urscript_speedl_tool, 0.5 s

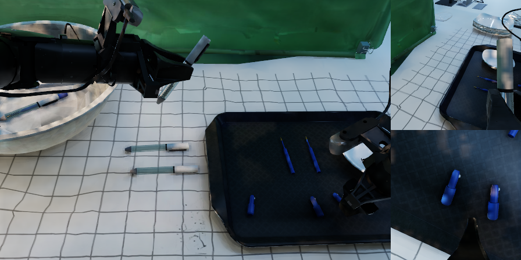R 291 473 283, -8 99 12, 85 1 52, 56. L -12 299 402, 89 30 35, 39 -9 -92, 13. Camera 518, 2 74 67, 100 -3 0

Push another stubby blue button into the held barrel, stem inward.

speedl(in_tool([-0.003, -0.014, 0.024, -0.01, 0.00, 0.06]), a=5) # right
rq_move(183) # right
speedl(in_tool([0.000, 0.000, 0.000, 0.00, 0.00, 0.00]), a=5) # left
rq_move(255) # left
